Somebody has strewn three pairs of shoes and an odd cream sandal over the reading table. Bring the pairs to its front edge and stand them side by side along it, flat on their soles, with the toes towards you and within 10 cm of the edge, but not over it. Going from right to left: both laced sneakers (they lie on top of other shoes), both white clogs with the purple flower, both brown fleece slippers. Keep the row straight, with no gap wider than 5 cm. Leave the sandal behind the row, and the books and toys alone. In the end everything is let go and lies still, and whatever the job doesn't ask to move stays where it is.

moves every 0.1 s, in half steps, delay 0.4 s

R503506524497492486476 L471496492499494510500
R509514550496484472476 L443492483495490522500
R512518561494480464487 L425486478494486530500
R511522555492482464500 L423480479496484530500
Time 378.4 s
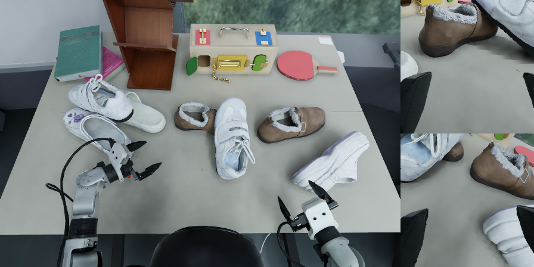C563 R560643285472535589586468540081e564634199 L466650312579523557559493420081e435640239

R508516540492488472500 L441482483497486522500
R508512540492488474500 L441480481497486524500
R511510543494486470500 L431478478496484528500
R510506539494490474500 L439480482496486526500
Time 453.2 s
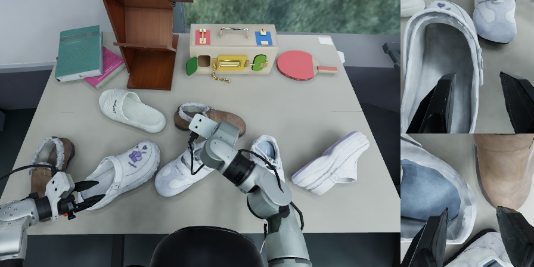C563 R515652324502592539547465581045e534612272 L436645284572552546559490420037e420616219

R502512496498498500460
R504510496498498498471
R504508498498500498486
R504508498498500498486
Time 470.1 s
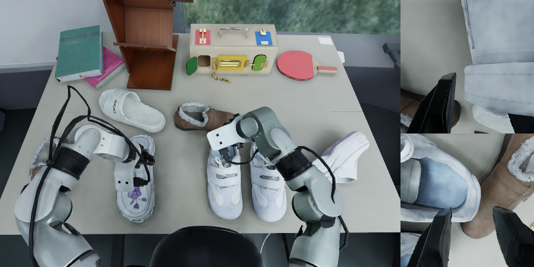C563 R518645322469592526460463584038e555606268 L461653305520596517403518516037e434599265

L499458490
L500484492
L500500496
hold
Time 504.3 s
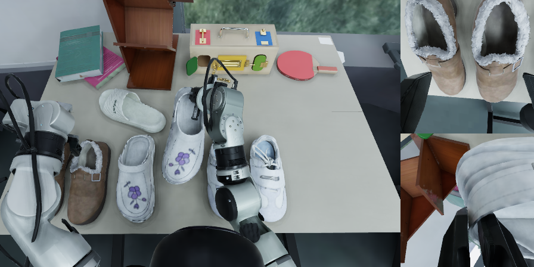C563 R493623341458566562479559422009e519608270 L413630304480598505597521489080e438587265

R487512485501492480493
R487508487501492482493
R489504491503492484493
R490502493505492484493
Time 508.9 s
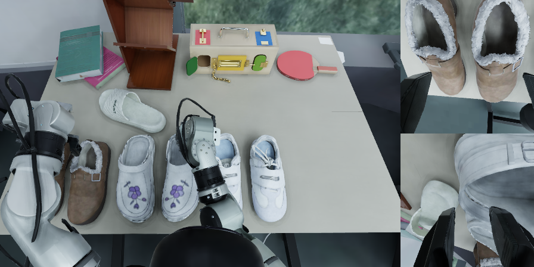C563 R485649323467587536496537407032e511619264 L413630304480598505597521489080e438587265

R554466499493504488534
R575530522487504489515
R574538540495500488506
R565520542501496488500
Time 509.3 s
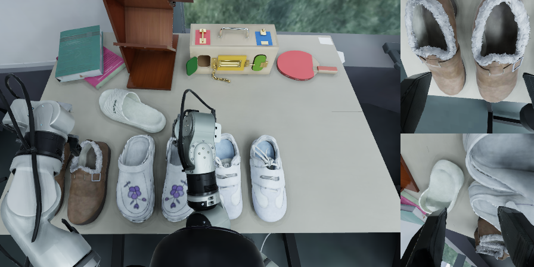C563 R484632320465584541497543410056e505615260 L413630304480598505597521489080e438587265

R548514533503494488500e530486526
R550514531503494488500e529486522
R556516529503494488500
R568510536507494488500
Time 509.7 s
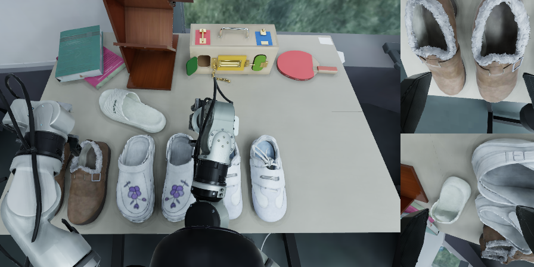C563 R496632324470587539495540408081e505607262 L413630304480598505597521489080e438587265

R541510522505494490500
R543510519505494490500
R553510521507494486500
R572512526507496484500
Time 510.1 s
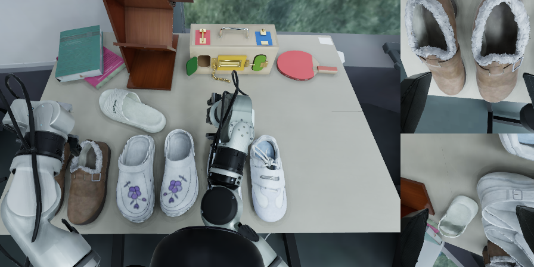C563 R508635330474587541497542409081e512605267 L413630304480598505597521489080e438587265

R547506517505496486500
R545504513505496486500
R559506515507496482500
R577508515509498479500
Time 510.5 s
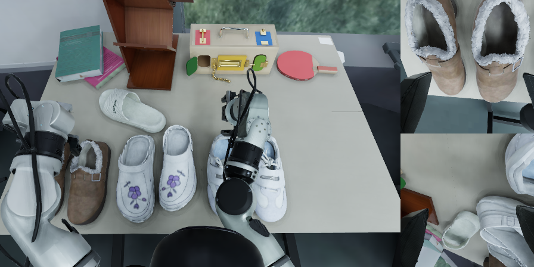C563 R518637334477587543500545410081e519606270 L413630304480598505597521489080e438587265

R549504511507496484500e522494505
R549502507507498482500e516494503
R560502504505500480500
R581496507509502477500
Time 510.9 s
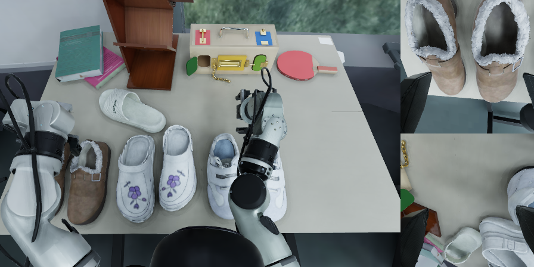C563 R529639337484587547503548412081e525606272 L413630304480598505597521489080e438587265

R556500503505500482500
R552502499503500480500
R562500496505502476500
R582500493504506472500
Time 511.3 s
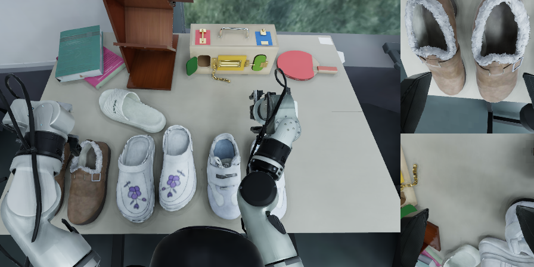C563 R541640339493586551507551414081e529607273 L413630304480598505597521489080e438587265

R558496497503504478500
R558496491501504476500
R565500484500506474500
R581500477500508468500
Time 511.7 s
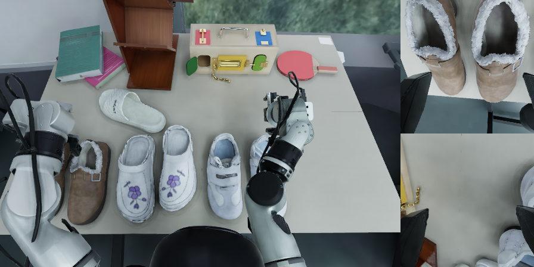C563 R552641338503585553510552415081e533608273 L413630304480598505597521489080e438587265

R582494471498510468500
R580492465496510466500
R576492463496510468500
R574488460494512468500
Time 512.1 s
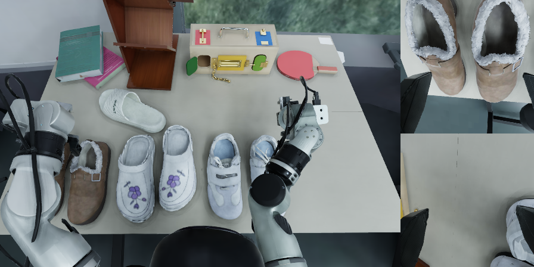C563 R563642336516583553514551415081e535611273 L413630304480598505597521489080e438587265

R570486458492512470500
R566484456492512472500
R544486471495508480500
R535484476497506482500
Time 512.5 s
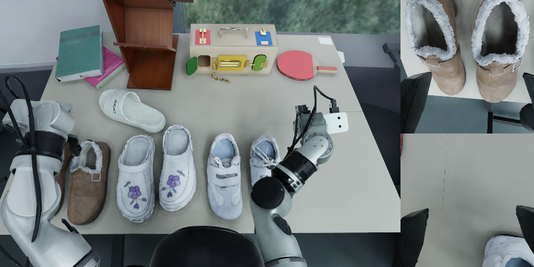C563 R577643329534581549516546413081e537615272 L413630304480598505597521489080e438587265

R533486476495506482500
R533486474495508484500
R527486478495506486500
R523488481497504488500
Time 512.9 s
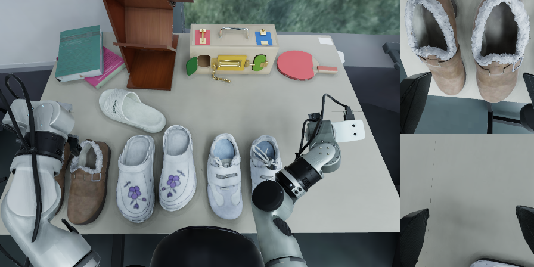C563 R586642322547577543515541410081e538618271 L413630304480598505597521489080e438587265

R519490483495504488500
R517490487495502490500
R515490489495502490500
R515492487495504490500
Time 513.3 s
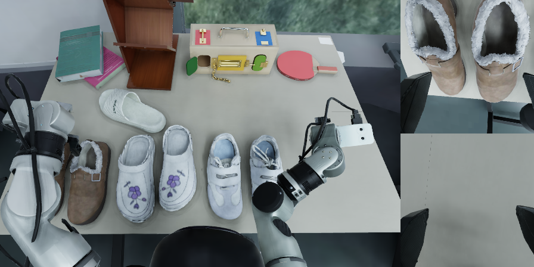C563 R591641318553575539514538409081e539619270 L413630304480598505597521489080e438587265

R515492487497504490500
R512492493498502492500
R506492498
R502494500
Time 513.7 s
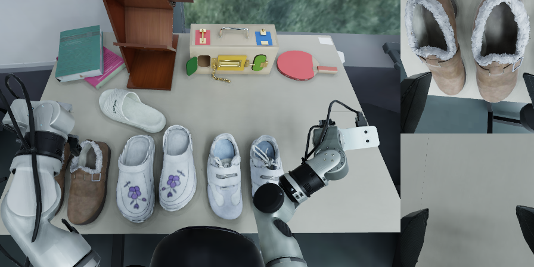C563 R594640316557574537514536408081e540620270 L413630304480598505597521489080e438587265

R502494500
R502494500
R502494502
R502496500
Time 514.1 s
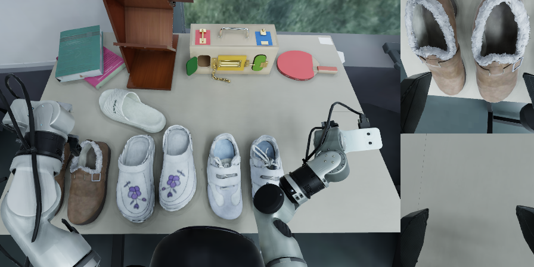C563 R595640314559573536513535407081e540621270 L413630304480598505597521489080e438587265

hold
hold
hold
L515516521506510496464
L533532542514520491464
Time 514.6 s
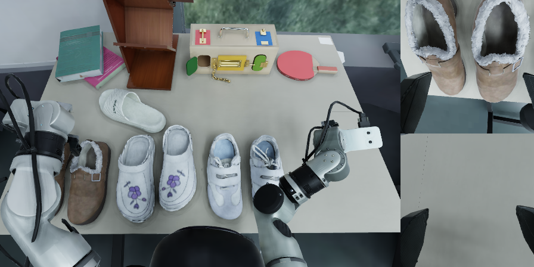C563 R595639315559572536514534407081e540621270 L413630304480598505597521489080e438587265

L547542555519530487478
L560538563523534485495
L545524547517526489500
L547522545517528489500
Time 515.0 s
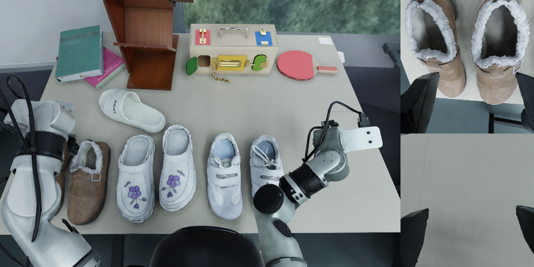C563 R595639315560572535514534407081e540621270 L414631306480598508597521487058e438587265

L553526549519534489500
L563530550519542487500
L563522548521542487500
L559516541519544489500
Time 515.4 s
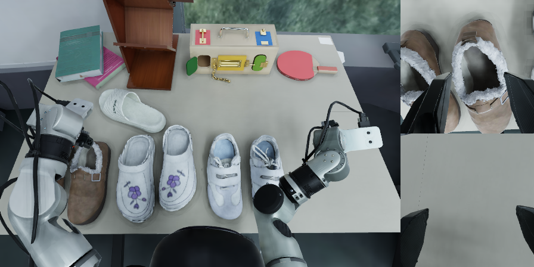C563 R595639315560572535514534407081e540621270 L421638314489597520595517472045e437591266

L560512536519546489500
L554506531517546491500
L552504525515546491500
L547500517514546495500
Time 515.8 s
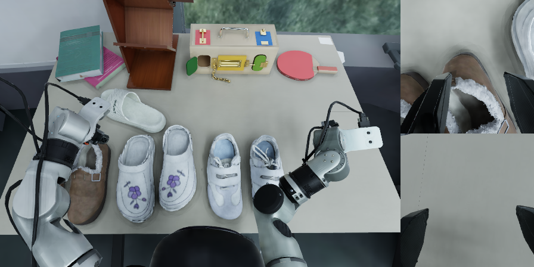C563 R595639315560572535514534407081e540621270 L430644322500595531586516452045e436595266

L547498513514546497500
L545498507512546497500
L540498504510546499500
L538496500510546501500
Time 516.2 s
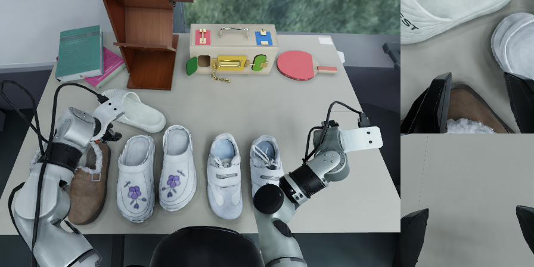C563 R595639315560572535514534407081e540621270 L439646326514592537571517432045e435597266

L536494498510546503500
L536494494508546506500
L534494492508546506500
L533494490508546508500
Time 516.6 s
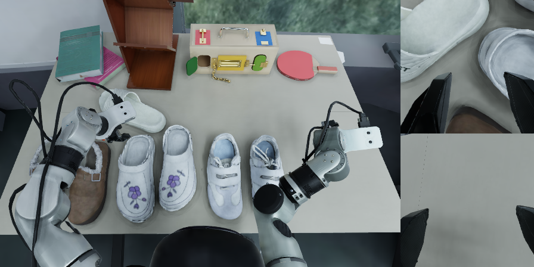C563 R595639315560572535514534407081e540621270 L446646328525589538550522416045e434599265

L533492490508546508500
L531492486507546510500
L531488486507546510500
L529486488509546512500
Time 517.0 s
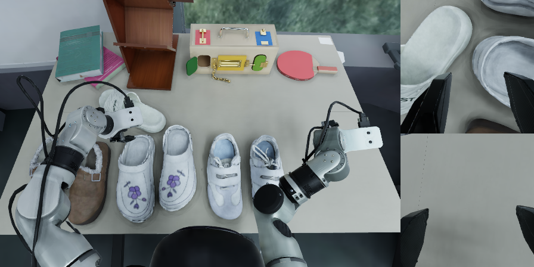C563 R595639315560572535514534407081e540621270 L451646327531589534524528407045e434599265

L529486488509544512500
L529486486509544512500
L529486486509544514500
L527486486507544514500
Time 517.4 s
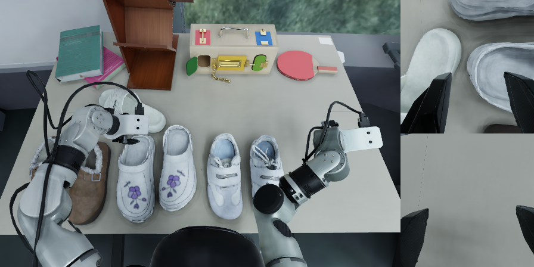C563 R595639315560572535514534407081e540621270 L456645324533590528495531405045e435599266

L525486486507544516500
L523486485507542516500
L523488485507542516500e506502506
L525490484507542518500e508502508
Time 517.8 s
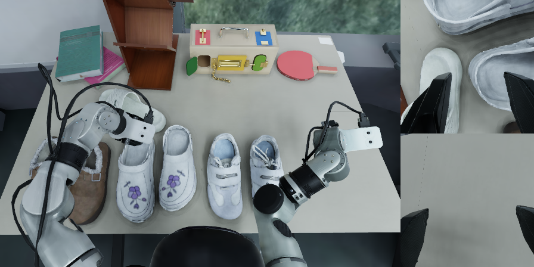C563 R595639315560572535514534407081e540621270 L460644322531592523467533412045e436598267

L529486486507542516500
L523486487507542518500
L525486486507542518500
L523488487505542520500
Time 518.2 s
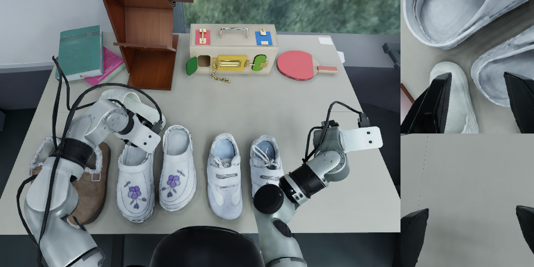C563 R595639315560572535514534407081e540621270 L464643319525595518441530425045e438597268

L521490487503540520500
L521490487503540522500
L517490487505538522500
L519492487503538524500
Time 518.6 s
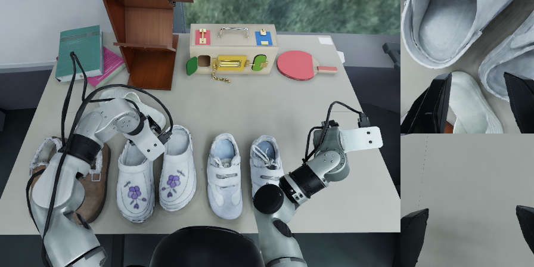C563 R595639315560572535514534407081e540621270 L467642317517597516421523443045e441596270

L519494487501538522500
L515494491501526514500
L508500496503516510500
L510504497503514510500
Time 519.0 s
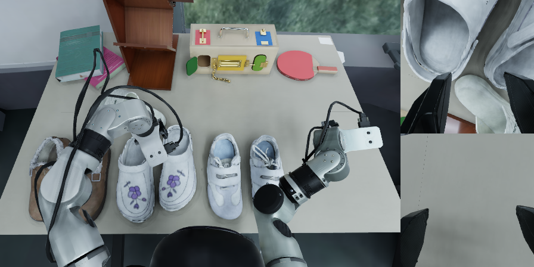C563 R595639315560572535514534407081e540621270 L470641315506599515407511465045e444595272

L514508495501518510500e518488505
L514508497501518510500e520488505
L508508496498512508500
L506504498
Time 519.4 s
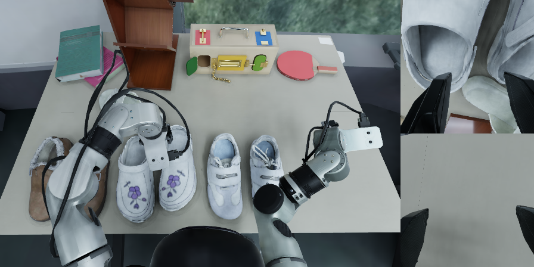C563 R595639315560572535514534407081e540621270 L472641314497599515402500480045e448594273

L504496500
L504494502
L506494502
L506494502
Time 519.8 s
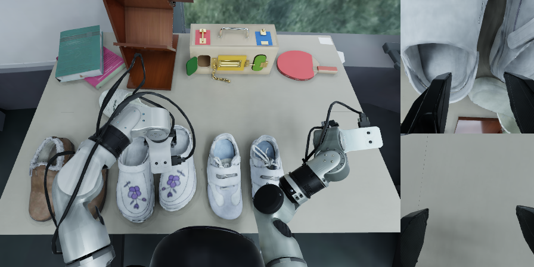C563 R595639315560572535514534407081e540621270 L474643313491598515401493489045e451593274

L506494500
L506496500
L506498500
hold
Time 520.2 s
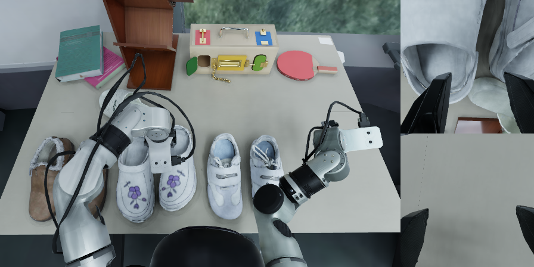C563 R595639315560572535514534407081e540621270 L473644313491598515401493489045e451593274

hold
hold
hold
L500518500
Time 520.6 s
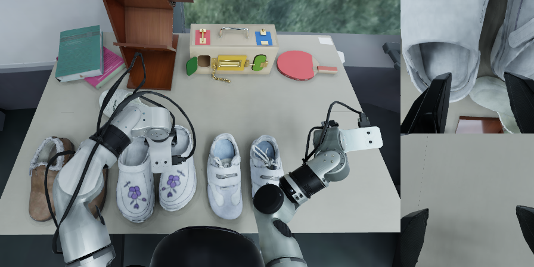C563 R595639314560572535514534407081e540621270 L474643313492598516401494489045e451593274

L500536502502500500500
L496544502
L496540504
L496536504
L494536504
L492534504
L492532502
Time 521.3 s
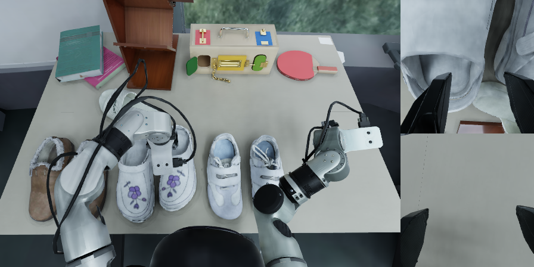C563 R595639314560572535514534407081e540621270 L475648313493598516401495489045e451595275

L492526502
L492518502
L494512500500500504460
L494508498500500504460
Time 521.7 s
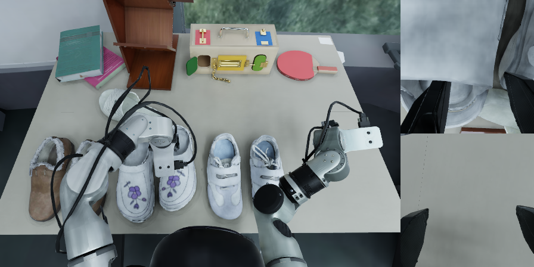C563 R595639314560572535514534407081e540621270 L475653314494598516401495490045e451598275

L494508498500500504471
L496508496498502502490
L496508496498502502489
L496508496498500500489
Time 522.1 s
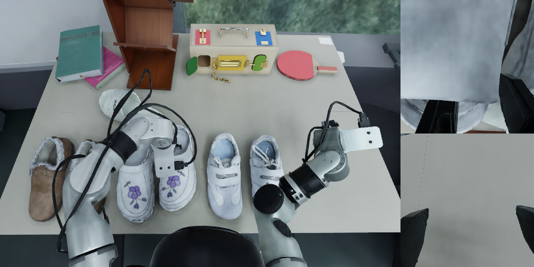C563 R595639314560572535514534407081e540621270 L475655315493598517401495489021e452599276

L498490496
L498474496
L507456486
L519442481502498494490
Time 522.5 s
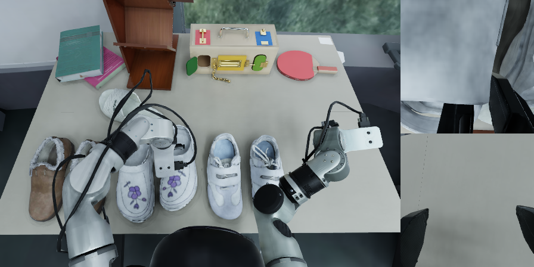C563 R595639314560572535514534407081e540621270 L475655315493598517401495489012e451598275

L521458479502498494490
L517478481
L509492483
L505492488
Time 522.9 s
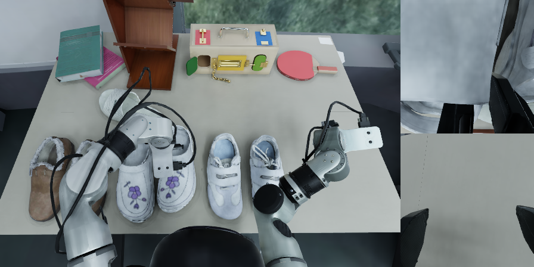C563 R595639314560572535514534407081e540621270 L474652313491598516401493489012e451597275

L507494488502502498490
L507494488
L506494492
L504494498
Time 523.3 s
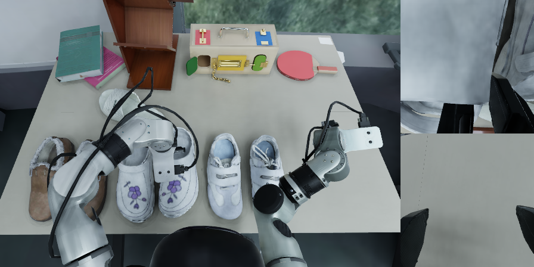C563 R595639314560572535514534407081e540621270 L475649309492599515401494489012e448595274

L502492502
L502492504
L502492504
L502492504
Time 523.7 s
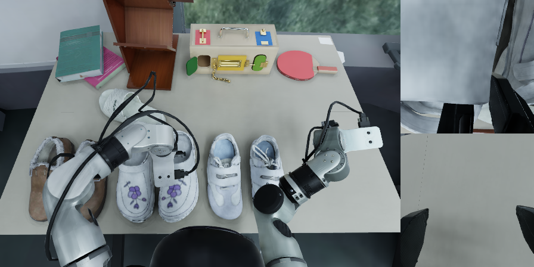C563 R595639314560572535514534407081e540621270 L476650307492599515401494490012e446594273

L502494502
L502496502
L502496502
hold
hold
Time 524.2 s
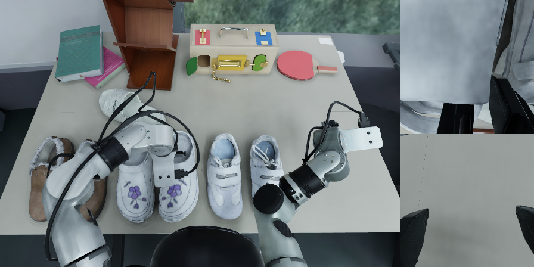C563 R595639314560572535514534407081e540621270 L476649307493599515401494490012e446594273

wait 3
L500510498505496510490
L500518496509494517490
L498526498507496516490
L494530500504498508490
L492528500
L494526500
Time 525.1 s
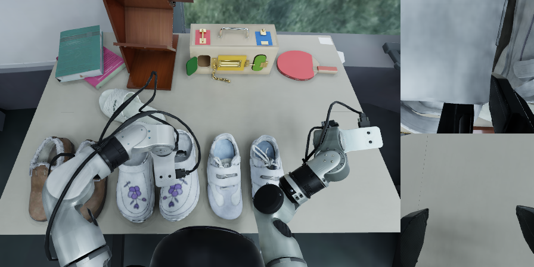C563 R595639314560572535514534407081e540621270 L476649307491598517401493488012e446594273

L494518498
L494512498
L494508498498500504524
L494508498498500504524
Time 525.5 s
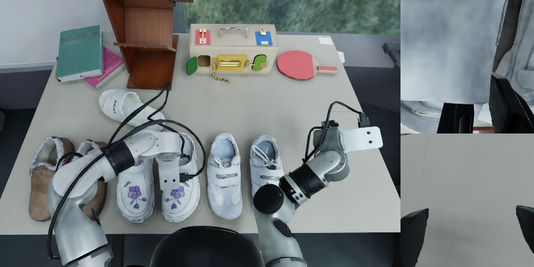C563 R595639314560572535514534407081e540621270 L477653307487597520401489487012e447596273

L494508498498500502518
L494508496
L494508496
L494506498
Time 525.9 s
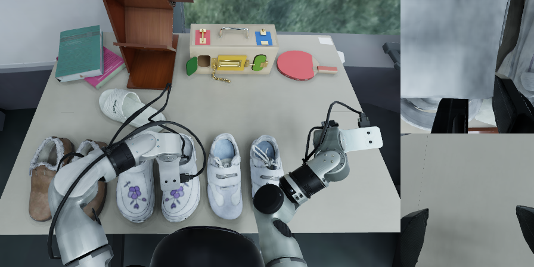C563 R595639314560572535514534407081e540621270 L477654307487597520401489487024e447596274

L498504498
L500488498
L502474496
L506450492
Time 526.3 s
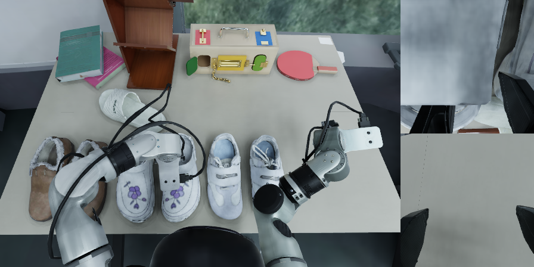C563 R595639314560572535514534407081e540621270 L476654307486597519402489487035e447596274

L512434491
L511428489
L511428487
L509414487498500498540e507444486
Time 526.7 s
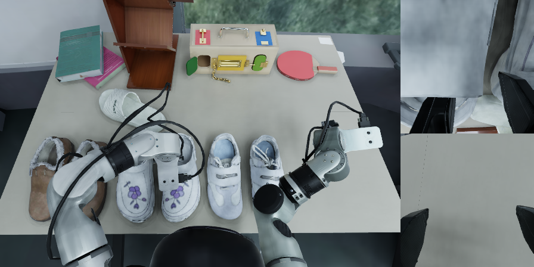C563 R595639314560572535514534407081e540621270 L476652306485597520402487487035e447595273

L511398487498500498540e513438481
L502440508503492486531
L500490526506486474513
L499504544514482465500
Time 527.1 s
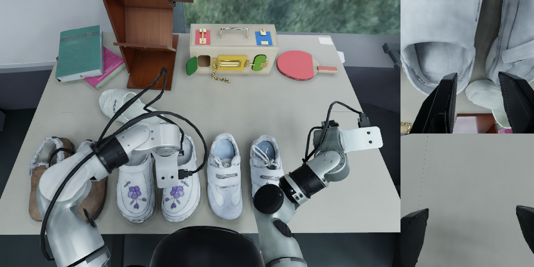C563 R595639314560572535514534407081e540621270 L477639305485597520402488487042e446589272

L501496550518482465500
L501478548518476467500
L503464546514474469500
L502442540512470469500
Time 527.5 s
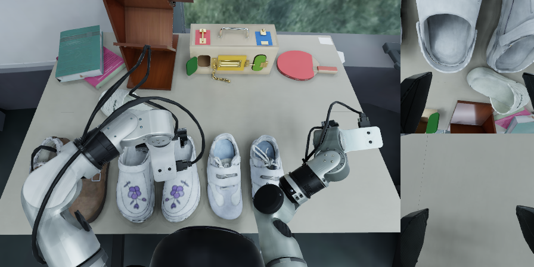C563 R595639314560572535514534407081e540621270 L477630307493597523402497482080e446584269

L502428534510468469500
L503444522507478480500
L505472510503490488500
L504488502500496494500
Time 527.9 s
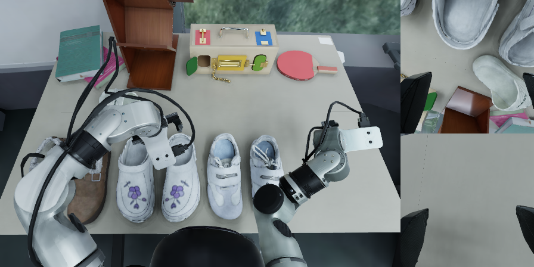C563 R595639314560572535514534407081e540621270 L476627315507595532407517469080e443585268

L506492500
L506494500
L506494502
L506494502
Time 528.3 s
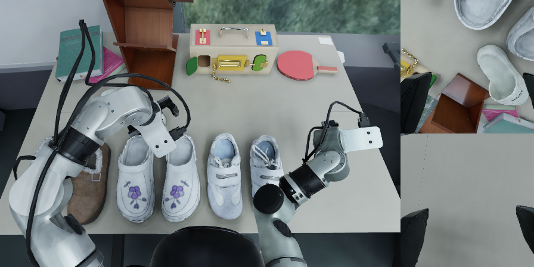C563 R595639314560572535514534407081e540621270 L476620318512592536413528459080e442583267

L504494502
hold
hold
hold
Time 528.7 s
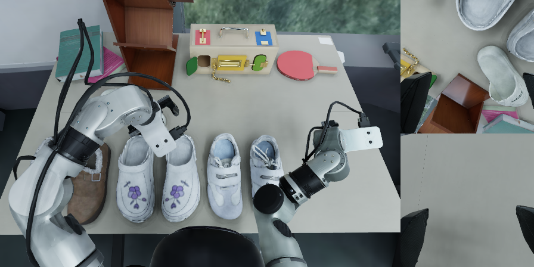C563 R595639314560572535514534407081e540621270 L476620318513592536414528458080e442583267

hold
hold
hold
hold
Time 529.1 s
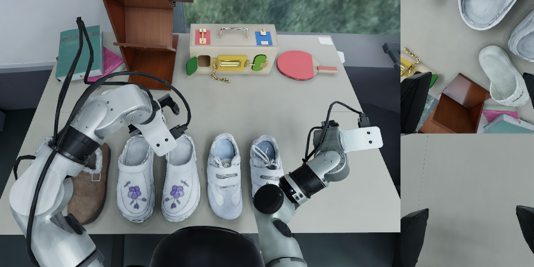C563 R595639314560572535514534407081e540621270 L476619319513592536414529458080e443583267

hold
hold
hold
hold
